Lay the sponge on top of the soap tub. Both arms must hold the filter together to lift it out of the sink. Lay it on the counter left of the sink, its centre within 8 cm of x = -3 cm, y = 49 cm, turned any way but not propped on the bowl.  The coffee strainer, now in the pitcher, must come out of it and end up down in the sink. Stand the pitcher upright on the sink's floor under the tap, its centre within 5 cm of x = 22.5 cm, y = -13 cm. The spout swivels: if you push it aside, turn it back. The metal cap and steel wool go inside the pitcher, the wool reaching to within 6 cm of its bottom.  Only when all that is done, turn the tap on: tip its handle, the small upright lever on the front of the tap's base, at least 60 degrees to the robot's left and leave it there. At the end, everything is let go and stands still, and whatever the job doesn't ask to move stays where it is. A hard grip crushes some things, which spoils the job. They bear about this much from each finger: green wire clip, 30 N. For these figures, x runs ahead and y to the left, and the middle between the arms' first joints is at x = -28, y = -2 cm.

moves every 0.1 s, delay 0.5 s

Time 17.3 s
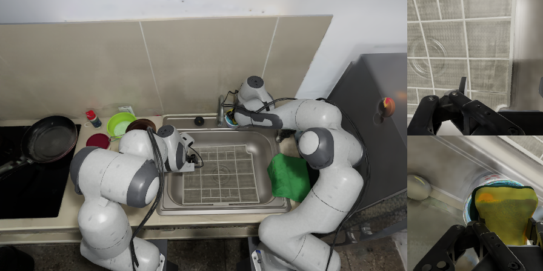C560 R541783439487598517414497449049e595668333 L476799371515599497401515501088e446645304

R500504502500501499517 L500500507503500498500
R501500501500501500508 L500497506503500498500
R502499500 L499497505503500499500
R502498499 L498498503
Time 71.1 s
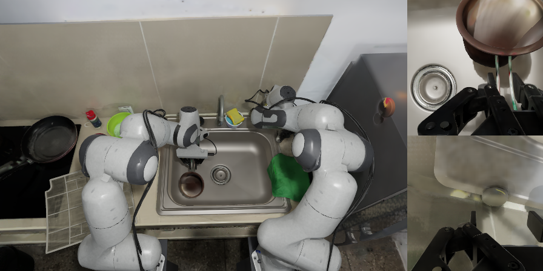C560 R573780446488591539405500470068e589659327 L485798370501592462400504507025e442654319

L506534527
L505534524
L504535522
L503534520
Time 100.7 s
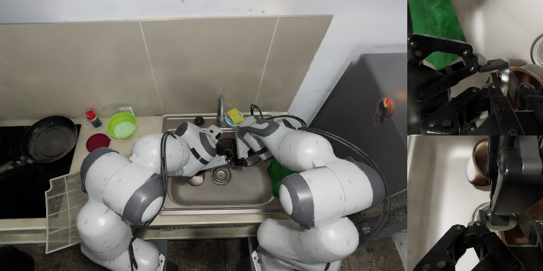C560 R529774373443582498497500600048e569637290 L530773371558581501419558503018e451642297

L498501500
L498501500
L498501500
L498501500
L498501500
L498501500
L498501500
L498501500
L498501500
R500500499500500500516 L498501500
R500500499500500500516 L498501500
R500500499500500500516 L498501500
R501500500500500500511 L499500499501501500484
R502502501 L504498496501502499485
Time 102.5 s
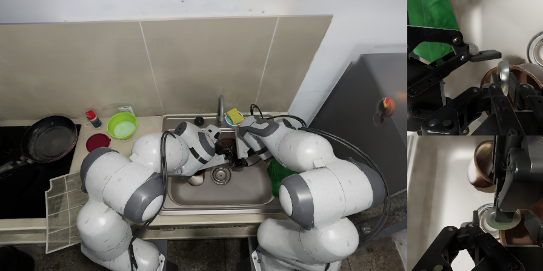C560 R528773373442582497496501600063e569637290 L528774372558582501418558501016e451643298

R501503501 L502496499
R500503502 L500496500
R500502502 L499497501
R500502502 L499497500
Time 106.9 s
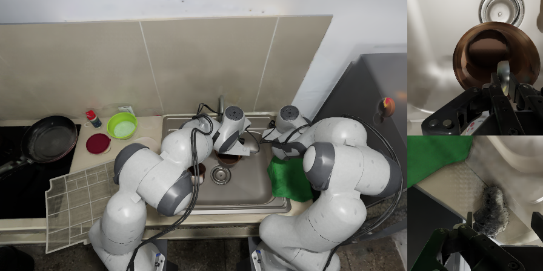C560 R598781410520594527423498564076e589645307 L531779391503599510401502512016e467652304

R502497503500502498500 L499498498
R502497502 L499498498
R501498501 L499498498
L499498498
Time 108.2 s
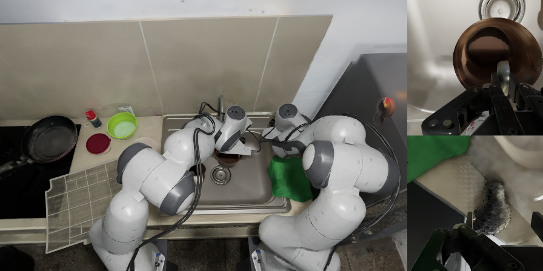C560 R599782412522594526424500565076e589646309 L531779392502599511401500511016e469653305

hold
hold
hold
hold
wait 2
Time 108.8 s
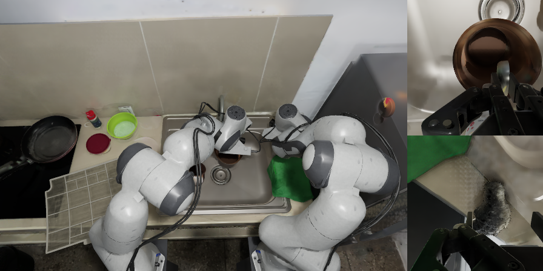C560 R599782412522594526424500565076e589646309 L531779392502599511401500511016e468653304

L501511502
L501522503
L502537504
L503549507
L504545508501501499490
L505544510
L506541511
L507540513
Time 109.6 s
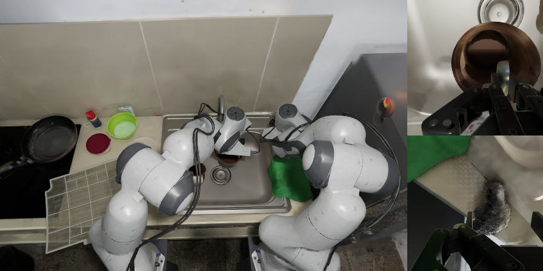C560 R600782412522594526424500565076e589646309 L530781391502599510401500511016e468653305

L508541514
L510542515
L510542515
L510537515
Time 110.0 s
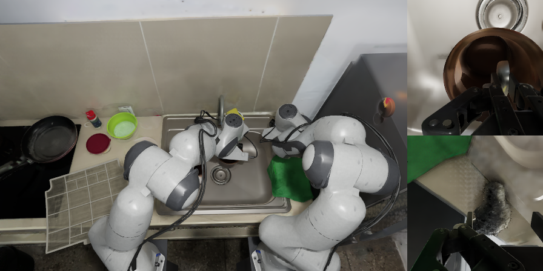C560 R599782412522594526424500565076e589646309 L529792391501599510401500511016e472658309

L510531514
L510526514
L510523513
L509522512
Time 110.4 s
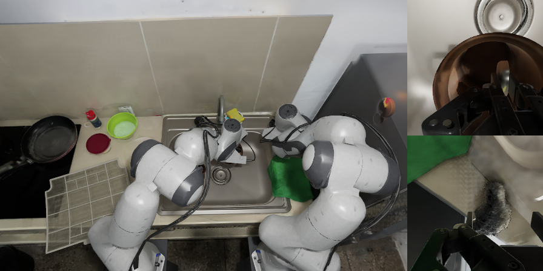C560 R599782412522594526424500565076e589646309 L529802391501599510401500512016e474663313

L509522512
L508519511
L508515510
L508511510501500498514
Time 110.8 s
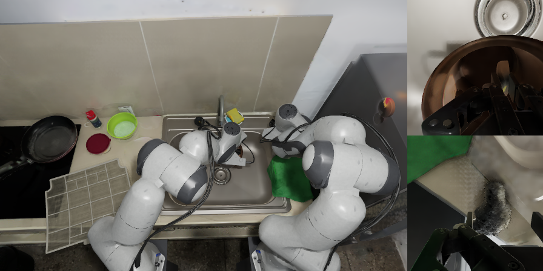C560 R599782412522594526424500565076e589646309 L529809392501599510401500512016e477667316

L508509509501500498506
L508508509501500498506
L507509508
L506509507
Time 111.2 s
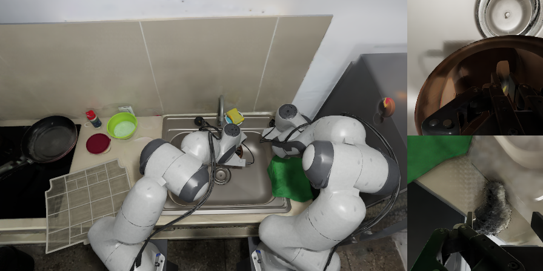C560 R599782412522594526424500565076e589646309 L530813393501599510401500512016e478670317

L504507505
L502505503
L501501501
hold
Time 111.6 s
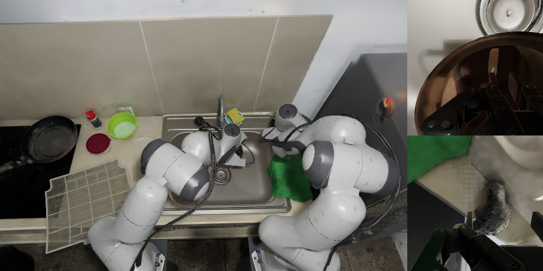C560 R599782412522594526424500565076e589646309 L531813394502599511401501512021e478671318

L500497499
L499497499
L499498498
L498498498
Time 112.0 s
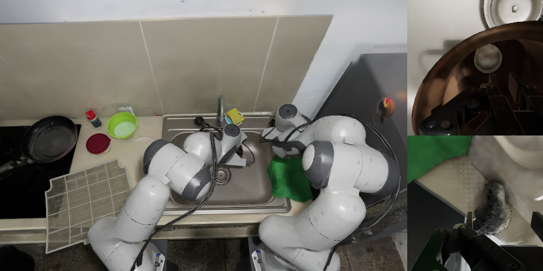C560 R599782412522594526424500565076e589646309 L532816395503599511401502512021e479673319

L498486497
L498474495
R501504502500498500494 L497460493
R502508503500496500494 L495450489
R503512504500494500495 L492444485
R503512503499495500500 L490457484498500502500
R505520505499493501500 L488458483498500502500
R506525508499492500500 L485458482498500502500
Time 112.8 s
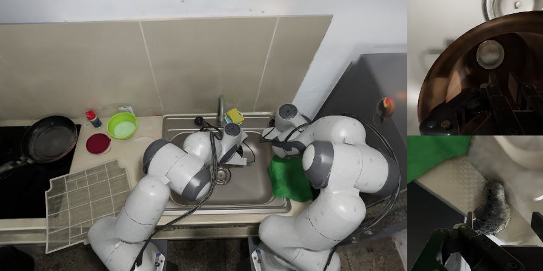C560 R599781412522594526424500565075e589646309 L533814397504599512401502512021e479672318

R508530511500490500500 L484454482498499502500
R507526512500492500500 L485464484
R506526513500495501500 L477464484497498499500
R504525515 L468466483496496496500
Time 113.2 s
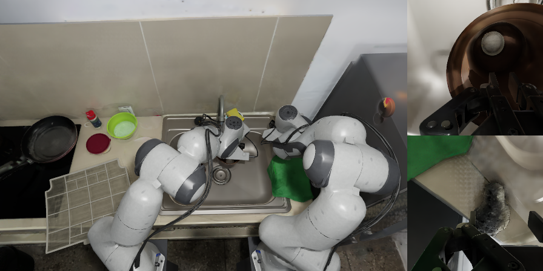C560 R599783412522594527422500563069e590646309 L534800397505599512401504512021e475665314

R504525516 L460465483495494493500
R503526516 L453466482494493490500
R503526515 L449468480494492488500
R503524514 L451473479494492488500
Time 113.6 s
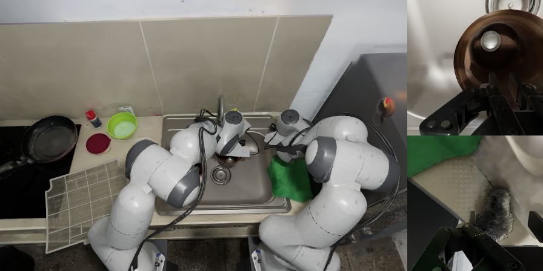C560 R601789412520594528418500557069e593649313 L533789395506599512401505511021e471658310

R502518513 L450476482496493486500
R502513511 L452478486497494485500
R501509510 L455481489498495485500
R501506508 L455483497500496485480
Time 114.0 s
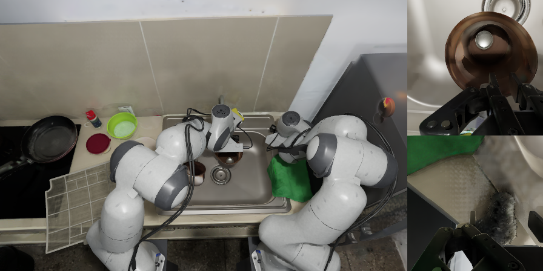C560 R602794414518594529417499555069e596653317 L525780394514599509401513505021e463651306

R501505507 L456485503501498484480
R501505507 L461487505501499484482
R500505506500500499460 L463489511502501484492
R500505504500500499460 L465491516503503483500
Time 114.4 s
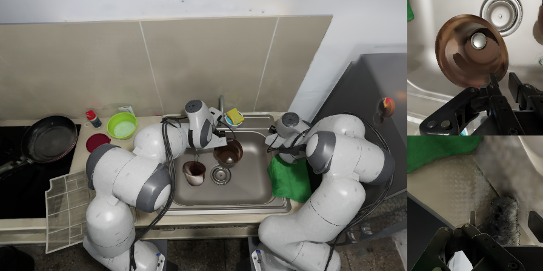C560 R603798415518594529417499555069e597656320 L512773393528596505404529496021e453645302

R500503502500500499460 L471492517503504484500
R501502501500500500460 L472493523504504483500
R501498499499500500460 L473495529505504483500
R501498498499500500460 L475498530505504484500
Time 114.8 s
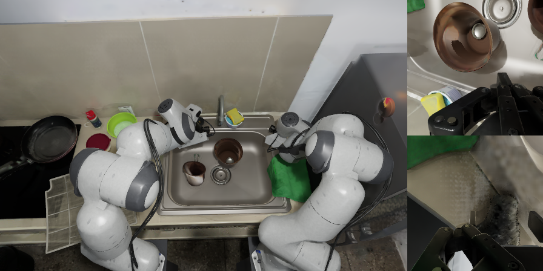C560 R603798416518594529417499555068e597656321 L499770398544590508411544494001e446643301

R501498498499500500460 L476501530504504485500
R501498497499500500460 L478502528504504486500
R501498497 L481502525503503487500
R501498497 L484503522502503489500
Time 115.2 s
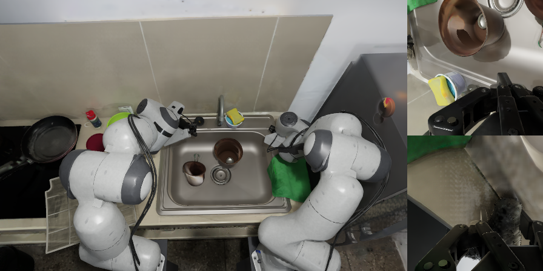C560 R603799417519594529417500555043e597657322 L489766403558581511419559498001e441643303

R501498497 L488503518501502491500
R501498497 L491503514501502493500
R501498497 L493502511500502494500
R501498497 L493502509500502495500
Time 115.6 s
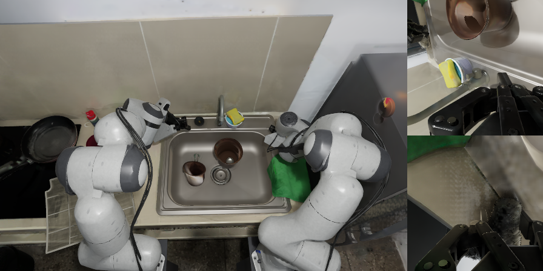C560 R603799417519594529417500555043e597657322 L481765411570570513429570504001e436646309

R500498497 L493502508500502495500
R500498497 L492502508500502495500
R500498497 L492503507499501495500
R501498497 L494503505499501496500
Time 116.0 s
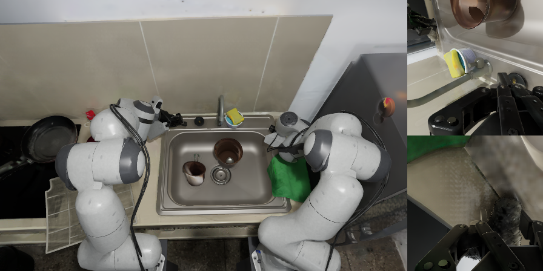C560 R603799417519594529417499555043e597657322 L477765417576564515435575508001e433649313

R501498497 L496504503498501497500
R500498497 L498503501498501498500
R500499498 L499503500
L499503499
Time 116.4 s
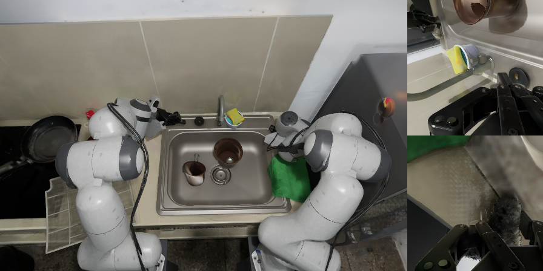C560 R603799417519594529417500555043e597657322 L476764419578561515438578510001e432651316

L499503498
L499503499
L499503499
hold
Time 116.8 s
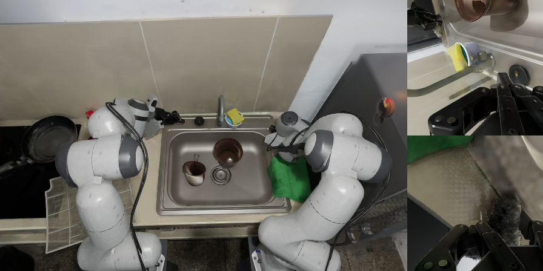C560 R603799417519594528417500555043e597657322 L475764420579559515439579511001e431652317

hold
hold
hold
hold
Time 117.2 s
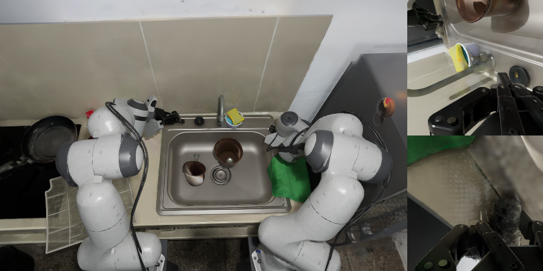C560 R603799417519594528417500555043e597657321 L474765420580558514440580510001e431652318

hold
hold
hold
hold
R500488501
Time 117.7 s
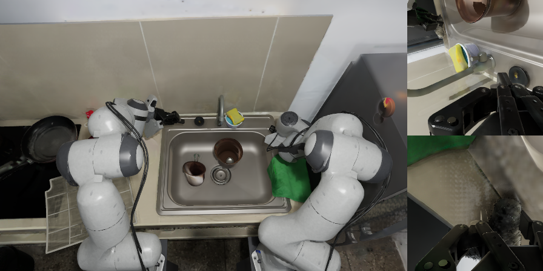C560 R603799417519594528417500555043e597657321 L474765420580558513441580510001e431653318

R500475501
R494454499
R489437495
R477430489
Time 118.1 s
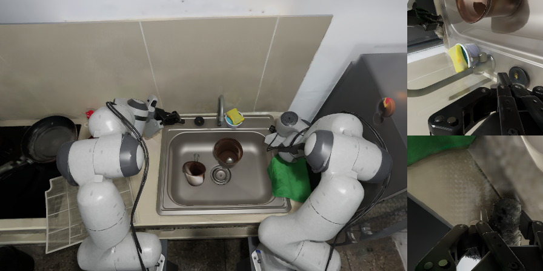C560 R603799417519594528417500555043e597656321 L475765420580558513441580510001e431653318

R467430483499499499490
R459441476498504505490
R455452472497508511490
R461467472497511516490
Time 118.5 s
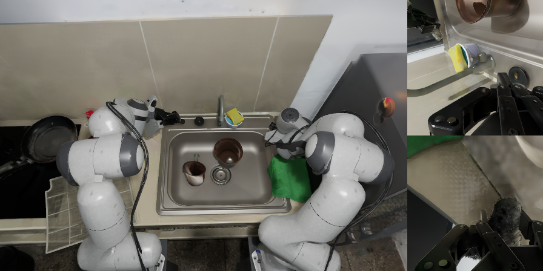C560 R602792418518594529417499556043e595654318 L474765420580558513441580510001e431653318

R469477474497513518490
R476486477497514518490
R479490480497514519490
R479491482497514519490
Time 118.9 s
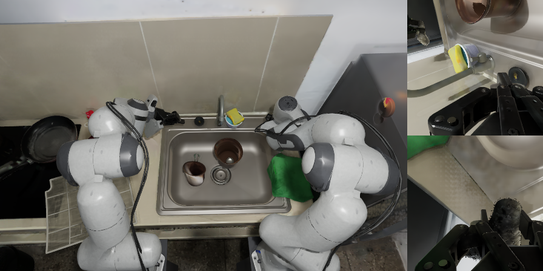C560 R590773417515595528419496558042e587644306 L474765420580558513440580510001e431653318

R479490484497514520490
R478489485498515519490
R478489486498515519490
R478489485498515519490
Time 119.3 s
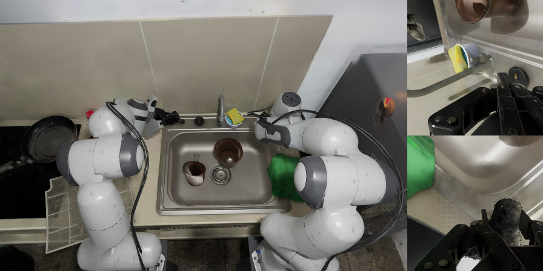C560 R578766410499597523430483570042e580639297 L474765420580558513440580510001e431653318

R478489485498515519490
R478488486498515520490
R478488486498515520490
R477488486498515520490
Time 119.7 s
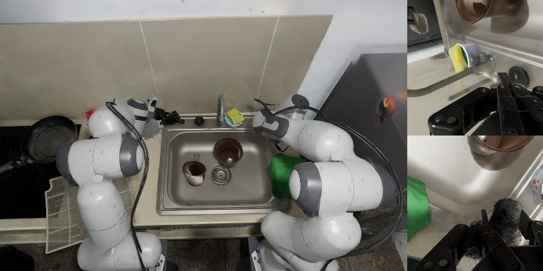C560 R569765405481596521447472580042e576638293 L474765420580558513440580510001e431653318

R477488486498515519490
R477488486497515519490
R477488486497516519490
R475488487498516520490
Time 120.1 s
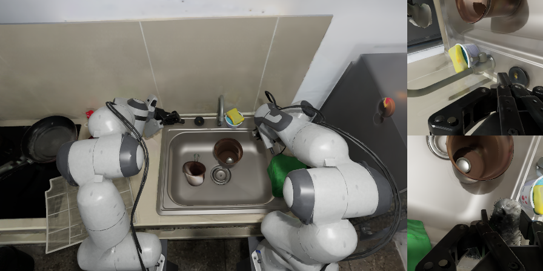C560 R561763400464591523468465588042e571637290 L474765420580558513440580510001e431653318

R474489487498516520490
R469491489498516520490
R465493490497516520490
R462496495498513516490
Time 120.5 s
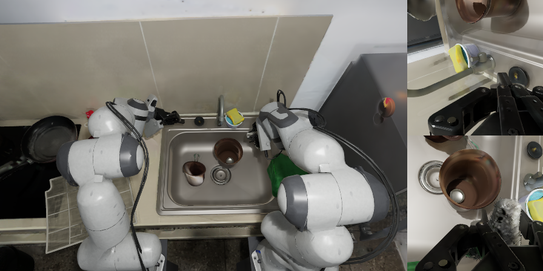C560 R552760395449582526490464593042e568636286 L474765420580558513440580510001e431653318

R464499500498510512490
R468501503499508508490
R473502505499506506490
R480505506499505504490
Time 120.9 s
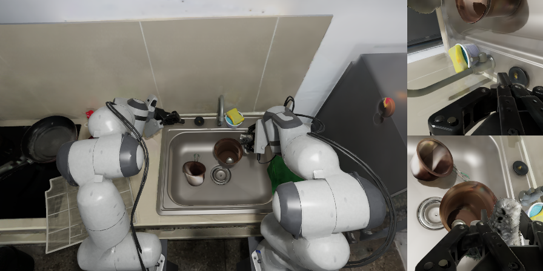C560 R542758392437570533513467593042e565636283 L474765420580558513440580510001e431653318

R486507508499504502490
R490508509500503501490
R491508511
R492506512
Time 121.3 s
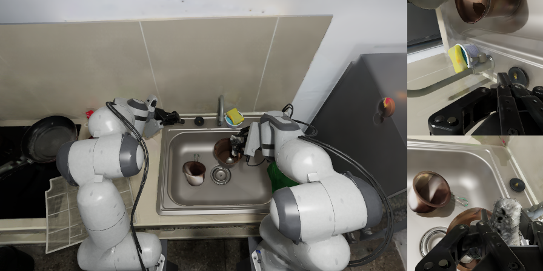C560 R531757390431561539526471592042e563636281 L474765420580558513440580510001e431653318

R491506513
R491505513
R492505513
R494504512
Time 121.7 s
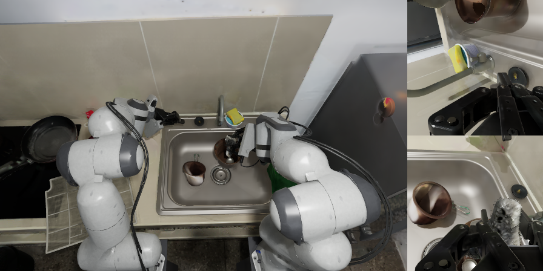C560 R526758390430559540529472592042e563636282 L474765420580558513440580510001e431653318

R497503511
R499503510
R501503510
R501502510
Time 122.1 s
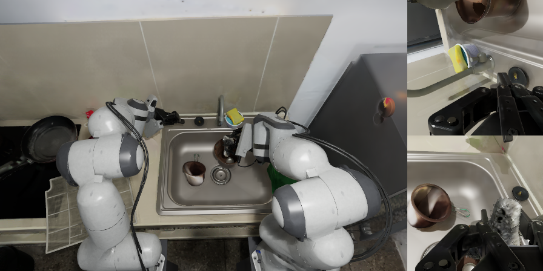C560 R523759391430559540529472592042e564636284 L474765420580558513440580510001e431652318

R501502510
R500502508
R499502505
R499501503
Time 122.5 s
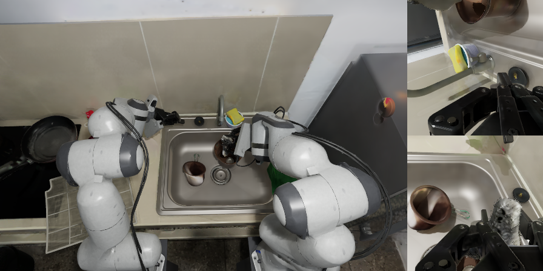C560 R522760391430559540529472592042e565636286 L474765420580558513440580510001e431652318

R500500501
hold
hold
hold
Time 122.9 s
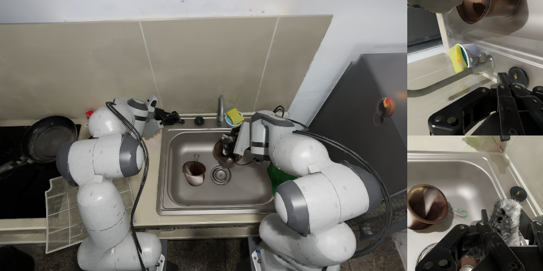C560 R522760393431559541530472591042e566637287 L474765420580558513440580510001e431652318

hold
hold
hold
hold
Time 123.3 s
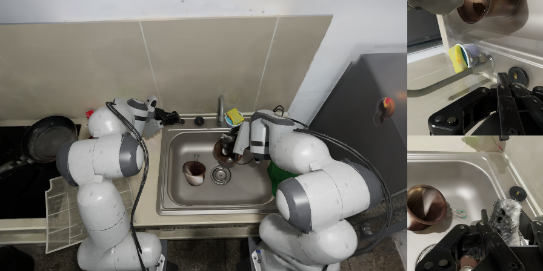C560 R522760394431559541530472591042e567637289 L474765420580559513440580510001e431652318

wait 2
R501511499
R502522500
R502537501
R500549502
R498543503
R497544507498500502490
R498543510
R499545511
R499547510
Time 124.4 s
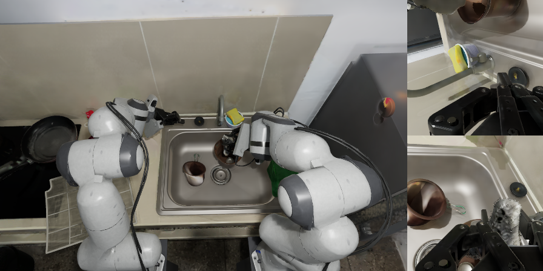C560 R523765394432560542530470591042e570638292 L474765420580559513440580510001e431652318

R499543509
R499538509
R498533508
R498529508
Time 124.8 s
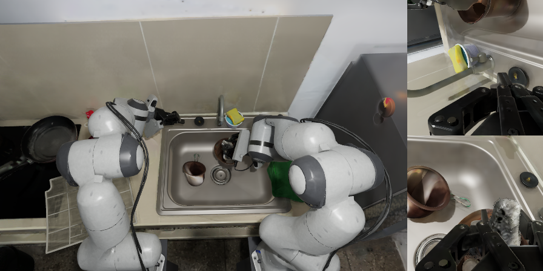C560 R523776393432561541530471591042e578642304 L474765420580559513440580510001e431652318

R498522506
R499516505
R499511504499500500514
R500508504500501500512
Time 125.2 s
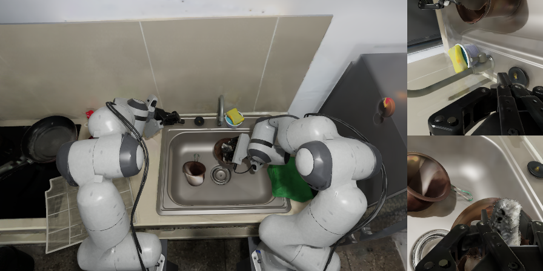C560 R524786394431560541530472591041e585648314 L474765420580559513440580510001e431652318

R500506503500500500512
R500506503500500500508
R500506502
R500505501
